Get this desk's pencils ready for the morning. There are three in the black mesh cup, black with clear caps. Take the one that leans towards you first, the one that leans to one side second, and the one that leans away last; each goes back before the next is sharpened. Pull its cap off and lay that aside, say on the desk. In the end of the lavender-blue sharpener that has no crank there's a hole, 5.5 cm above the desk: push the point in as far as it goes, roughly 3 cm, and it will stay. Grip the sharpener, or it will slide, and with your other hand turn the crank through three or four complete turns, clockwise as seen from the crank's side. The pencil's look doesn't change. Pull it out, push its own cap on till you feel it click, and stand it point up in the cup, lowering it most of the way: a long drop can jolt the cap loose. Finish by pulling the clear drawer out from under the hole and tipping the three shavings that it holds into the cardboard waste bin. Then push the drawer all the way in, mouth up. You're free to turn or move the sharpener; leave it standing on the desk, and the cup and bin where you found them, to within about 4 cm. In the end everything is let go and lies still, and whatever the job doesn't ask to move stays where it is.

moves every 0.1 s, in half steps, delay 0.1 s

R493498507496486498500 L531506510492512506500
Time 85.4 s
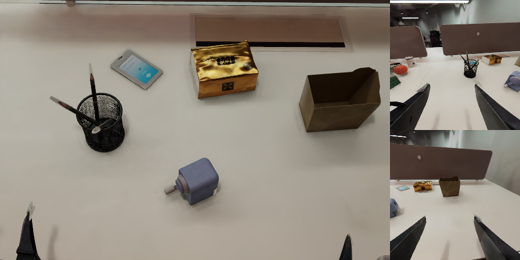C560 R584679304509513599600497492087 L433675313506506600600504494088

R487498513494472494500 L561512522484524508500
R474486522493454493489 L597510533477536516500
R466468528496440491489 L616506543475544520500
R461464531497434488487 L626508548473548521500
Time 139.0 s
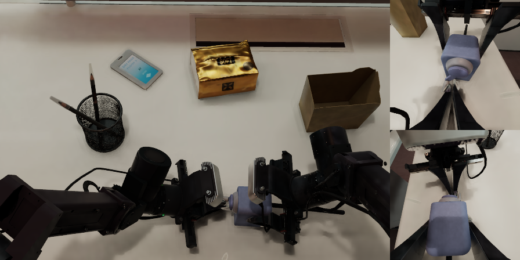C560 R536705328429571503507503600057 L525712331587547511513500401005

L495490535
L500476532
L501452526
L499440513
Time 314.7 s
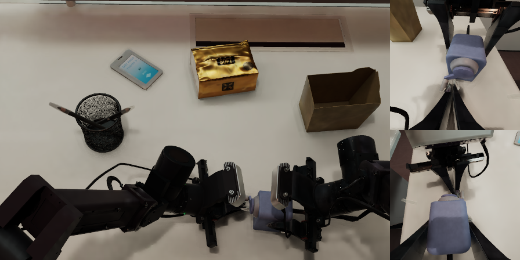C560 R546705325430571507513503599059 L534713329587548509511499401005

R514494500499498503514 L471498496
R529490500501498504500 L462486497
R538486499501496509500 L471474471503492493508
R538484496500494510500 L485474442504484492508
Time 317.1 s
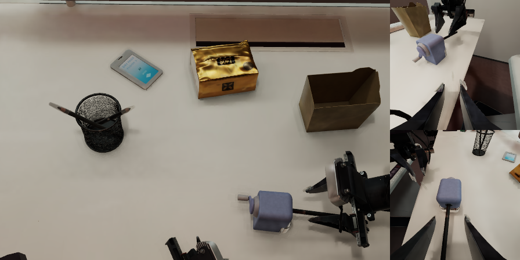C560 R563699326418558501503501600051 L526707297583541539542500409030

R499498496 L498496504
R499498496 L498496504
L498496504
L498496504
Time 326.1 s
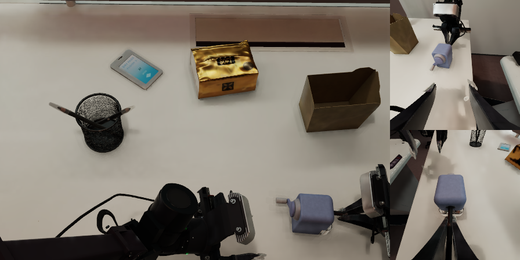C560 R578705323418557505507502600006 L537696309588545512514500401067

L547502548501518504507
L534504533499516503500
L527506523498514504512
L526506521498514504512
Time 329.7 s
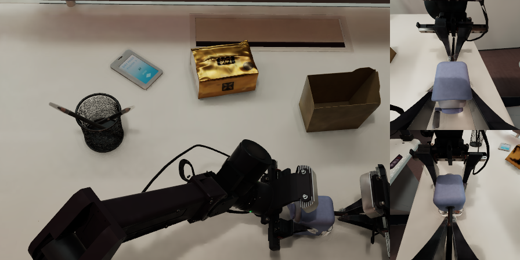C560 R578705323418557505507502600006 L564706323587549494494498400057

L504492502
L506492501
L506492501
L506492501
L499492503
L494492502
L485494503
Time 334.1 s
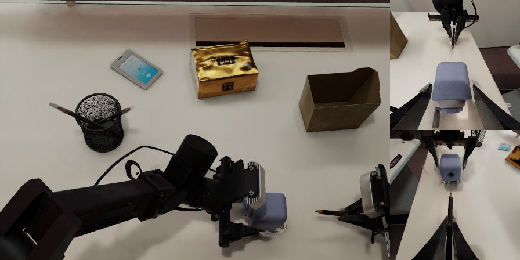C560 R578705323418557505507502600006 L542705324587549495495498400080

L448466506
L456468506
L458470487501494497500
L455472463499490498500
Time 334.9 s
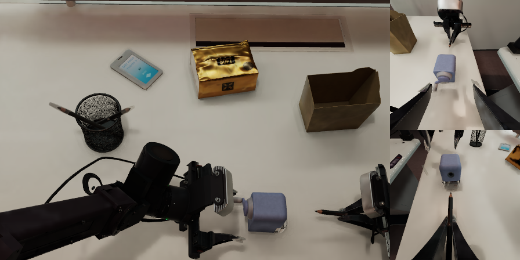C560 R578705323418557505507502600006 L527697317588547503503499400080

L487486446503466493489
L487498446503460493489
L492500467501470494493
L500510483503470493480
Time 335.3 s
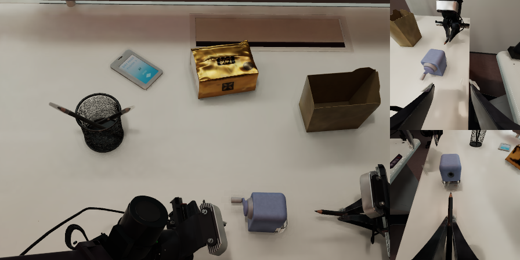C560 R578705323418557505507502600006 L524696304587546518521500402070

L503520486503470493480
L504526478503472493489
L503514493501480494500
L503508501501482494480
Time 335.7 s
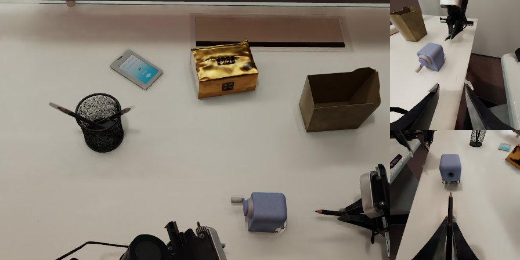C560 R578705323418557505507502600006 L525700299585544530534500406051

L503510498501482494480
L503516493501484497488
L502512496501486497500
L502510499502486496500
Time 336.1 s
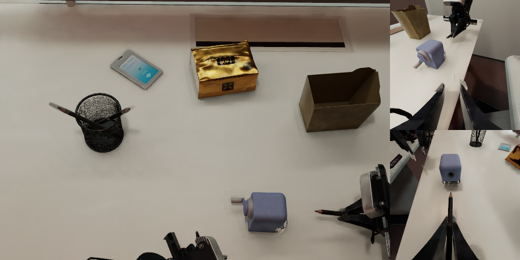C560 R578705323418557505507502600006 L525703297583542537541500409031

L501510497502488496500
L502510499501488497500
L500508500501488497500
L498506501501490497500
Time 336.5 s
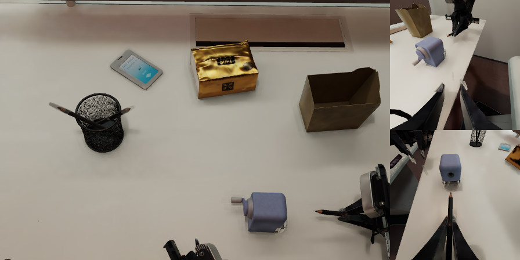C560 R578705323418557505507502600006 L526705295581541541545501411031

L498500504501494497500
L499498506
L499498506
L499498506
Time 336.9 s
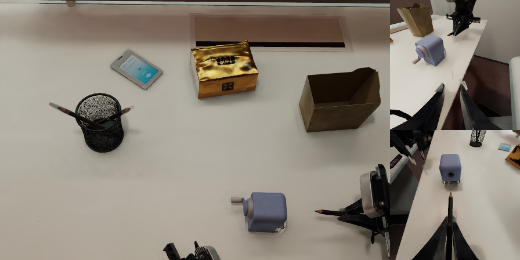C560 R578705323418557505507502600006 L526706295581541542546500411031

L499498506
L499500506
L499500506
L499498506
L499498506
L499498506
L499498506
L499498506
L509512510
L521526513
L531530518
L539524522
L540510524
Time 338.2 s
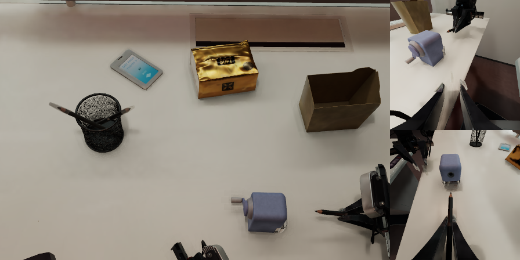C560 R578705323418557505507502600006 L530711297580541543547500412031

L536504521
L519500514
L503506505
L497506499499498503469
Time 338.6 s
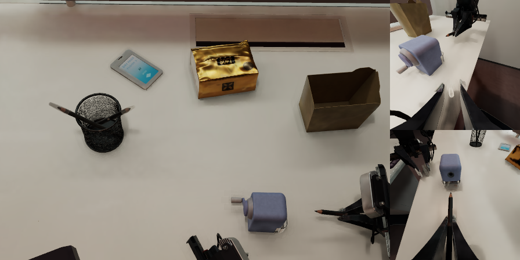C560 R578705323418557505507502600006 L536711301581540543547500412031

L497506499499498503469
L498506501499498503483
L497506499499498503492
L497504499499498503492
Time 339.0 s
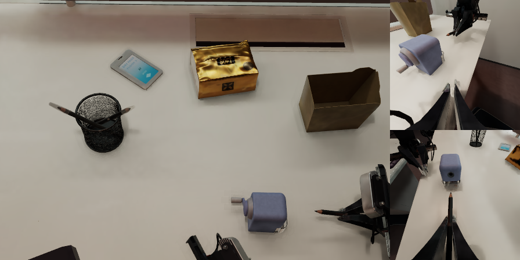C560 R578705323418557505507502600006 L536711301581540544547500412010

L497504499499498503492
L497506499
L497506499
L497490499
L497474499
L497462499
L499460498
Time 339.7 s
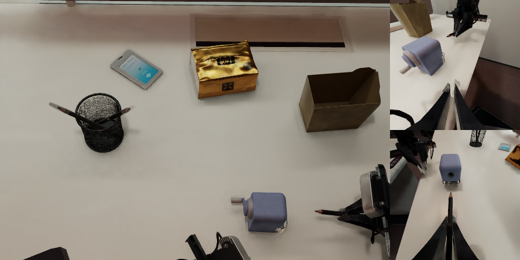C560 R578705323418557505507502600006 L536708301580541544547501412010

L499478498
L499492498
hold
hold
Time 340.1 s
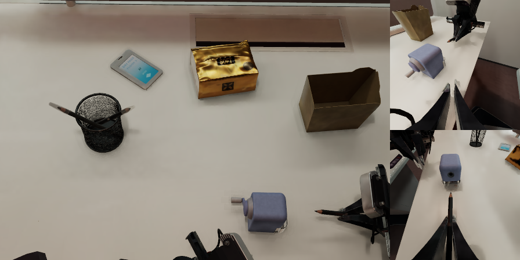C560 R578705323418557505507502600006 L536705300580541543547501412010

hold
hold
hold
hold
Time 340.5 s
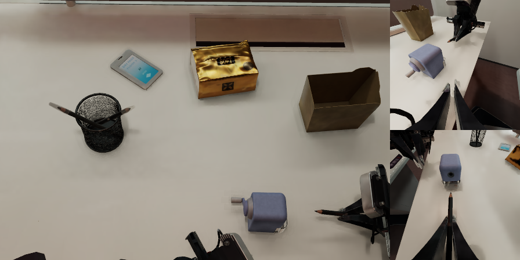C560 R578705323418557505507502600006 L536704300580541544548501412010

hold
R466468504499496503495 L496490505493490490492
R431438508501490504495 L491478508485480481492
R405424509501490509495 L487462513474468469492
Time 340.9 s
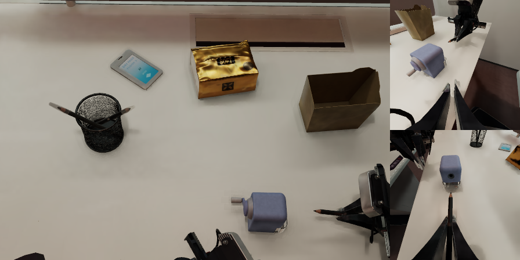C560 R575702324418556503505502600006 L535704301579540546551497414010

R404432507501494512495 L485452517466460460492
R406450503500500510495 L482450520464456457492
R407456505500502510495 L480452521461456456492
R444476506502502506495 L481458522461456456492
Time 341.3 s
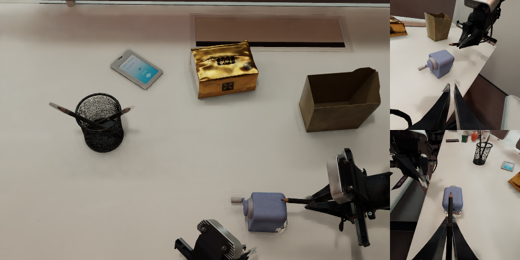C560 R557691324414552499501503600006 L533695303575533558566469432009

R483494507 L482464524462454458492
R505504504 L486472529460454459492
R502502503 L488474532460454459492
L490480538460454459492
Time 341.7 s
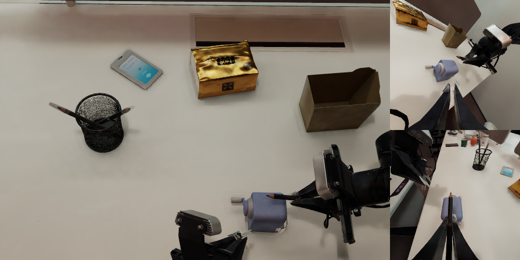C560 R553689325413550500501502600006 L530688308564529571569438462009

L491488540460456459492
L492492542462456458492
L492498546460454459492
L492502546460454462492
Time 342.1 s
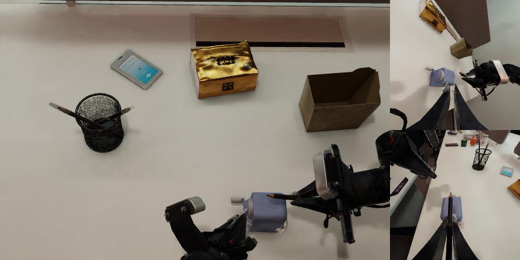C560 R553689325413550500501502600006 L530683315552531580555416497010

L491504544460454462492
L491506544460454462492
L491506544460454462492
L490508528474470476492
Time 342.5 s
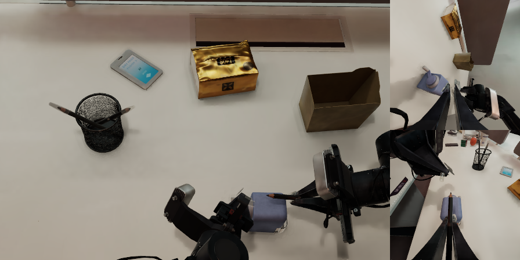C560 R553689325414550500501502600006 L530682324537540584528409531010

L491512511488486493492
L494514502
L495508503
L497504502
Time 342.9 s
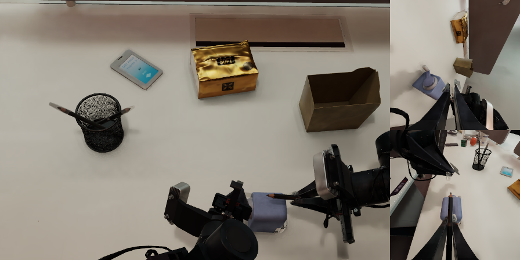C560 R553689325414550500501502600006 L529682326533544584518410540010

L497506502
L497504502
L498504504
L498504504
L497504502
L497504502
L497506502
L497506502
L497504502
L497506502
L497506502
L497506502
L497506502
L497506502
L497504502
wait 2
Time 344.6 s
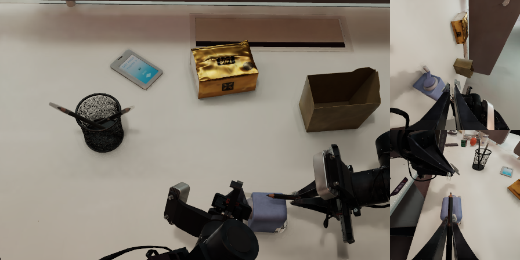C560 R553689325413550500501502600006 L529683326532544584518410540010

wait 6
L508504504
L514506507
L517506508
L513502505
L512500504
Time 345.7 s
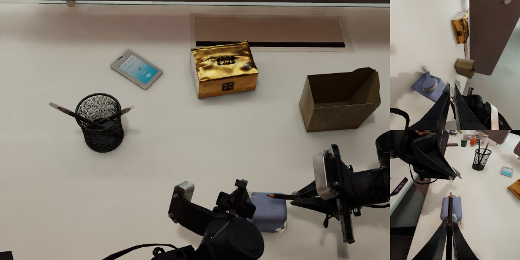C560 R553689325413550500501502600006 L531684327531545584519411540010

L513500501
L516500499
L513500498
L513500494
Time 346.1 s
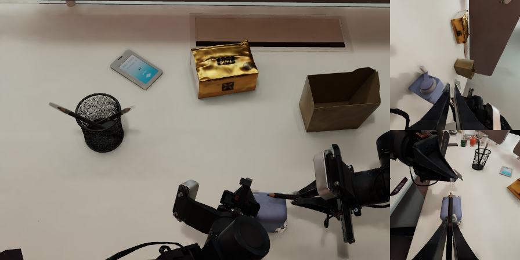C560 R553689325413550501502502600006 L532685328530544584519410540010

L510500493
L512500492499504496492
L512498492499504496492
L512498492499504496492
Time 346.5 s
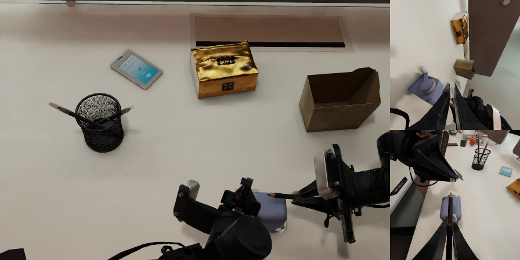C560 R553689325414550501502502600006 L532685329529544585519410540010

L512500492497504495492
L513500491497506495492
L513500491498506497492
L513500491498506497492
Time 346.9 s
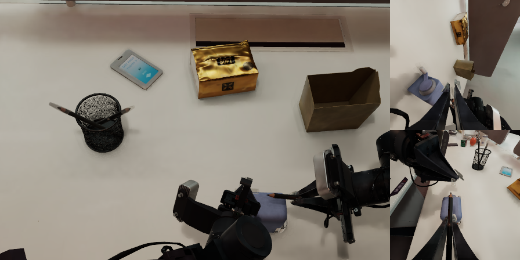C560 R553689325414550500502502600006 L532685329529544585519410540010

L513500491498506497492
L513500491498506497492
L513500491498506497492
L513500491498506497492
L515500487498506497492
L518500483498504497492
L515500487
L513500491499504496492
L505496497
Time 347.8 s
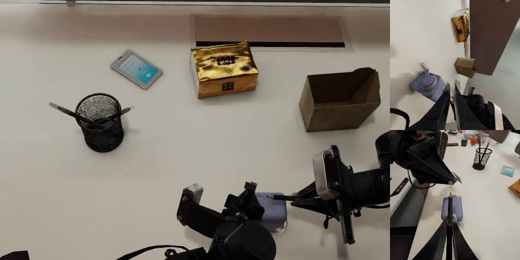C560 R552689325413550500501503600006 L534685327530544584519410540010

R505502504 L503498498
R504504502
R504504502
R504504502
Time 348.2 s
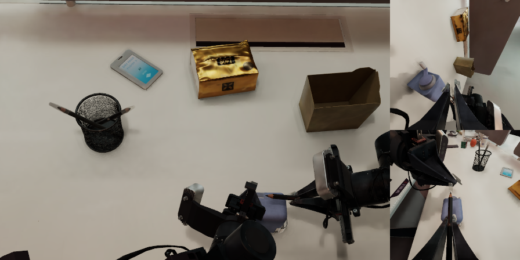C560 R552689325413549500501503600006 L534685327531544584518410540010

R504504502
R504504502
R504504502
R504504502
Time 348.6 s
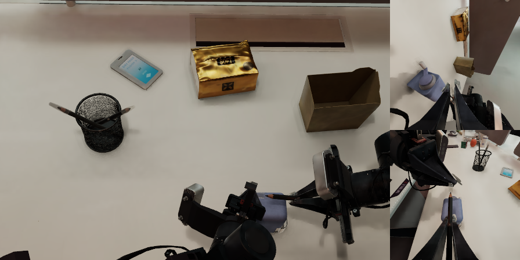C560 R552689325413549500501503600006 L534685327531544584518410540010

R504504502
R503504501
R504502502 L504500499
R504502502 L509500499
R504502502 L513500498
R504502502 L514502500
R504502502 L513502501
R504502502 L512502499
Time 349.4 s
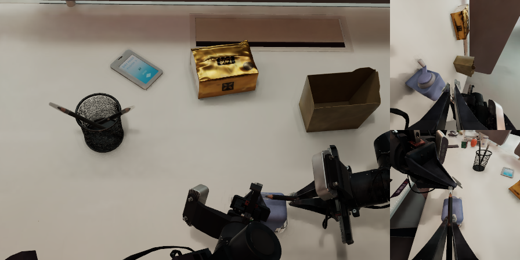C560 R552689324413549499501503600006 L537685326532543584518410540010

L509500499
L506500498
L506500498
L506498498
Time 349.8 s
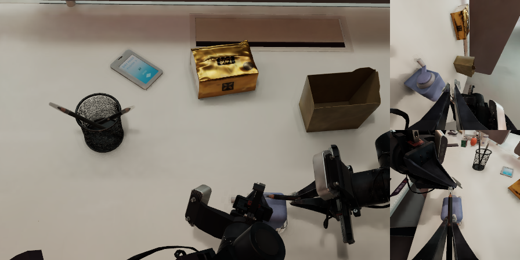C560 R552689325413550500501502600006 L537685327531543585518410540010

L505498497
L503498498
L503498498
L505498497
L505500497
L503498498
L503498498
L505498497
L503498498
L513500498
L521502498
L534504496
R496500498 L544506494
R491496494 L550506493498506497492
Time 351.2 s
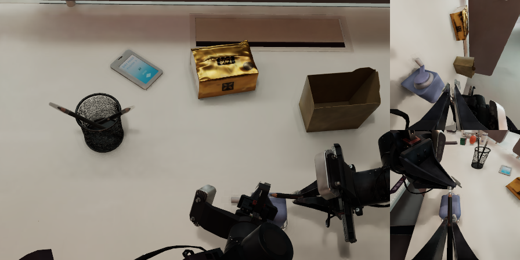C560 R554690326414552501502501600006 L540686327529543586519410539010

R492496496 L543506493496506498492
R493494497 L534504494497506495492
R488492493497500507495 L529502490496508493492
R486492493497498507495 L528500488496510493492
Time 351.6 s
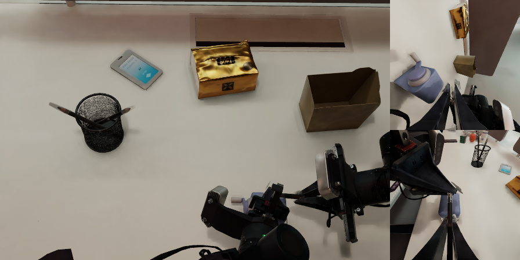C560 R555691326415553502502500600006 L543687328526543586519410539010

R486490493496500508495 L522498490496510493492
R486490493496500508495 L515498490496510493492
R486490493496498508495 L509496489496510493492
R486490493498498508495 L505496489496510493492
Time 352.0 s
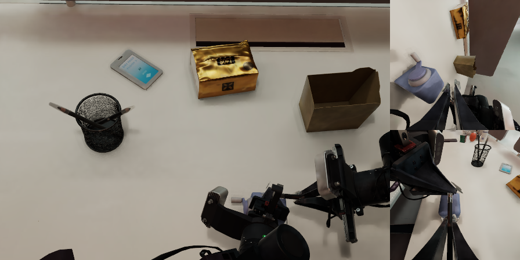C560 R554691326415553501502501600006 L543687328526543586519410539010

R489490495498500508495 L503494491496510493492
R492490498500500507495 L504494495496508493492
R494490502503500508495 L505494497497506495492
R495490503504502507495 L508494497497506495492
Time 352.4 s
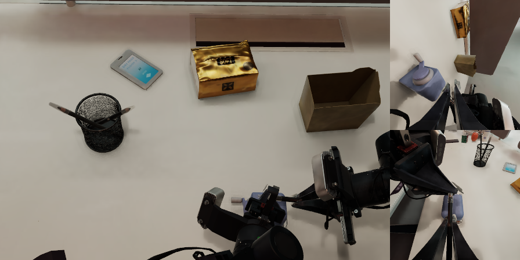C560 R553691324415553499501504600006 L542687327528544585520410539010

R496490505504502507495 L509494499497506495492
R496490505504500507495 L509496499498504494492
R496490505504500507495 L509494499498504494492
R496490505504500507495 L509494499498504494492
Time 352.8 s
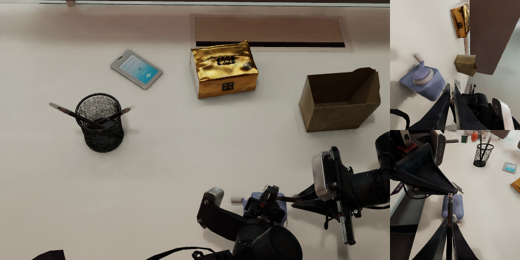C560 R553691324415553499501504600006 L542687327529544585520410539010

R496492505504502507495 L508496497497504495492
R496492505504502507495 L508496497497504495492
R495492503504500507495 L508496497497504495492
R496490505504500507495 L508496497497504495492
